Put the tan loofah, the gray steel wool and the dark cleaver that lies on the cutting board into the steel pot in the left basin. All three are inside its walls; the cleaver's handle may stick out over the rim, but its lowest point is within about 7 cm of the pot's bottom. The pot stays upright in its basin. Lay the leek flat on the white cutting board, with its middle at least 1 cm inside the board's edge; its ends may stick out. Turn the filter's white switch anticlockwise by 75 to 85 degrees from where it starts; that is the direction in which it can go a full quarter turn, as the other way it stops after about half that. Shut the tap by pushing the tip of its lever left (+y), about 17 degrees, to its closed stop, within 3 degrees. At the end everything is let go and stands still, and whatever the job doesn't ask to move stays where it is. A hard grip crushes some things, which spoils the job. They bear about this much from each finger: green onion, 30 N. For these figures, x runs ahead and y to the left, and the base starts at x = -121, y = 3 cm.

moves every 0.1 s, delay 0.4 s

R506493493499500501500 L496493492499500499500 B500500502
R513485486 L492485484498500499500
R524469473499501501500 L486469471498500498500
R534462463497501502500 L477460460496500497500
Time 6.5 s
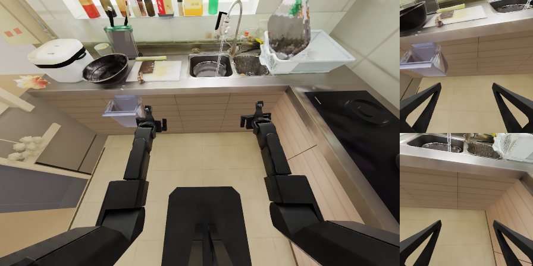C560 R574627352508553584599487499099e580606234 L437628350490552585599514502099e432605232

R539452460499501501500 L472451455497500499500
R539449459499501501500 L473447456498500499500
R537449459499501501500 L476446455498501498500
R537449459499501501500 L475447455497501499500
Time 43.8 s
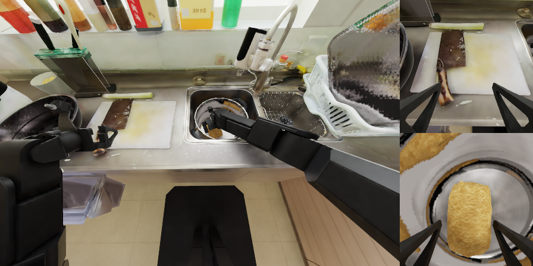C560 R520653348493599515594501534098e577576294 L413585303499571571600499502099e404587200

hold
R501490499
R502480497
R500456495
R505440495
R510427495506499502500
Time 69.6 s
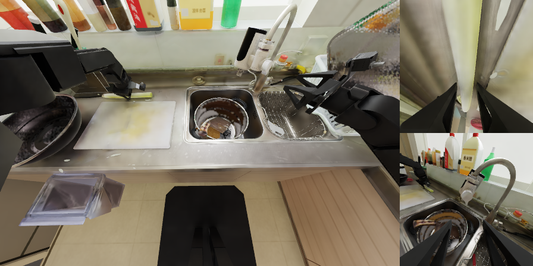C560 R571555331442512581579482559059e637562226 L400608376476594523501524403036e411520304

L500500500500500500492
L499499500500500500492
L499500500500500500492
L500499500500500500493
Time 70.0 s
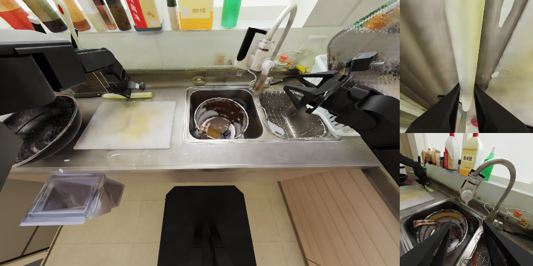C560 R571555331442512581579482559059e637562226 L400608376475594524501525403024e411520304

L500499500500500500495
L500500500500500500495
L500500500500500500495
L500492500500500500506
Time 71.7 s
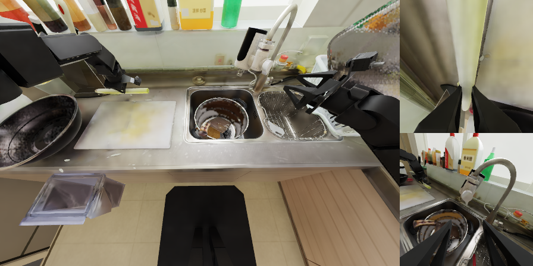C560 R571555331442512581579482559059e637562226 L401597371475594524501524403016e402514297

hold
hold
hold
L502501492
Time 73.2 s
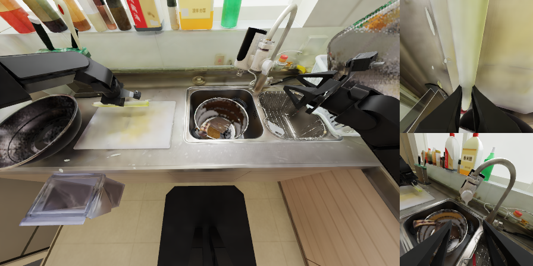C560 R571555331442512581579482559059e637562226 L405600350475594523502525403016e386516282

L498505501500500500522
L498502502501499500522
L498502502501499501515
L499503501
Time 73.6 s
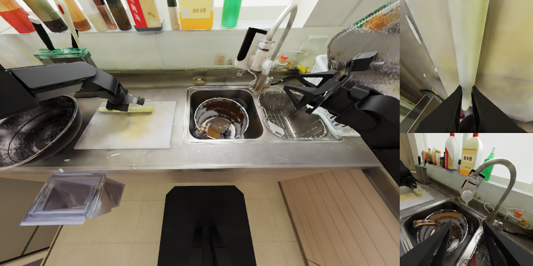C560 R571555331442512581579482559059e637562226 L407605347475594523500524403016e386519282

L499504500
L499504500
L499503500
L499502500
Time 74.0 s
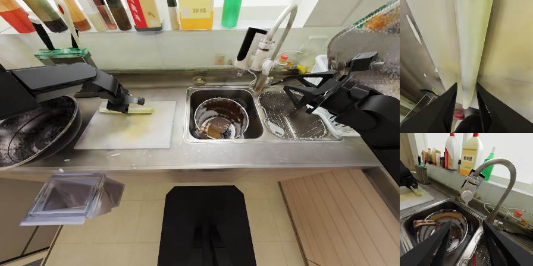C560 R571555331442512581579482559059e637562226 L407605348476594524501525403036e386520282

hold
hold
hold
L501492498
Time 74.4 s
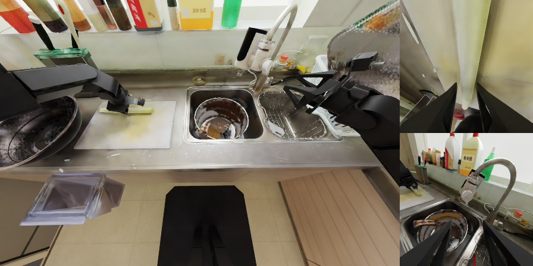C560 R571555331442512581579482559059e637562226 L407606348475594523501524403037e386520281

L504483496
L509467489
L510453484
L505450475503502498500
L503456467502503498500
L500464463501503499500
L502466467502503499500
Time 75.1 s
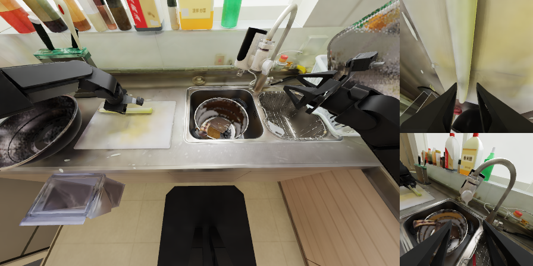C560 R571555331442512581579482559059e637562226 L407600344473594521503522403037e384518278

L504473476502503499500
L504479484502503499500
L505488492
L505492498
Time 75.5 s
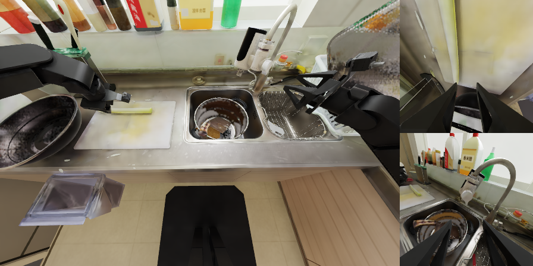C560 R571555331442512581579482559059e637562226 L405586331474594521503523403037e376511266

L505494500
L504494501
L504494501
L504494501
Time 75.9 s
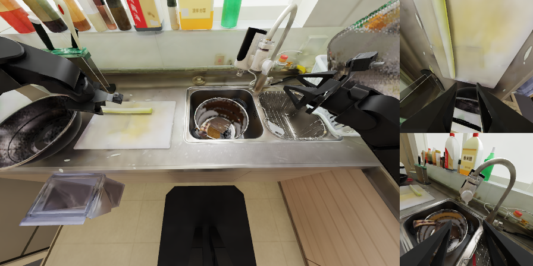C560 R571555331442512581579482559059e637562226 L405581326474594522502523403037e374509260

L503496500
L502498499
hold
hold
hold
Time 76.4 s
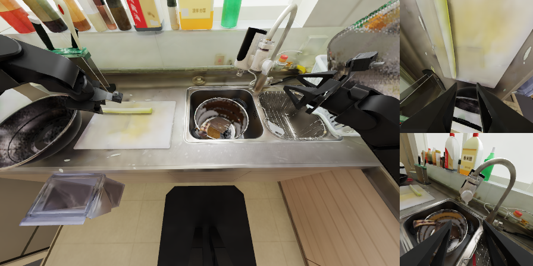C560 R571555331442512581579482559059e637562226 L406579326475594523501524403037e374508259

hold
hold
hold
hold
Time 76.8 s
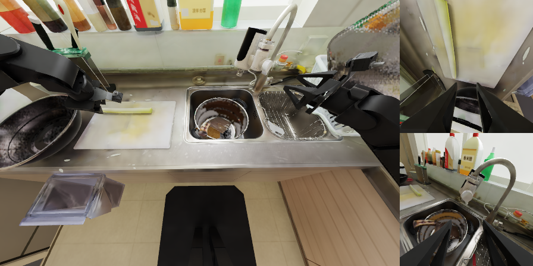C560 R571555331442512581579482559059e637562226 L406579326475594523501524403037e373508259

hold
hold
hold
hold
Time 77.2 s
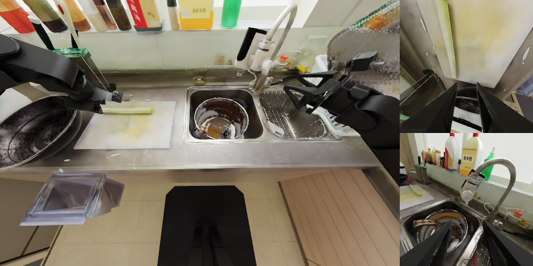C560 R571555331442512581579482559059e637562226 L406579326475594523501524403037e373508259

hold
hold
hold
hold
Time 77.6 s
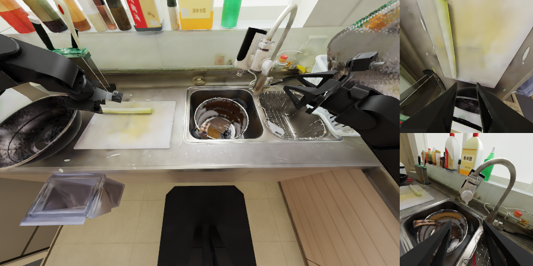C560 R571555331442512581579482559059e637562226 L406579326475594524501524403037e373508259

done
